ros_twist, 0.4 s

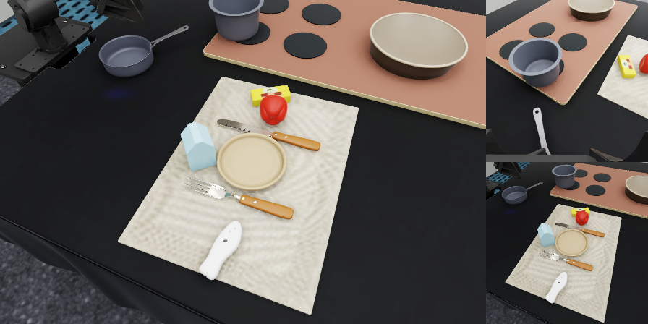R 280 29 128, 68 48 -56, 56 -83 -2, 52. Camera 731 -447 468, -25 52 -82, 92 40 -2

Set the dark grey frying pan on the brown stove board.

twist: {linear: {x: -0.028, y: 0.010, z: -0.039}, angular: {x: 0.04, y: -0.07, z: 0.26}}
gripper: {position: 0.052}
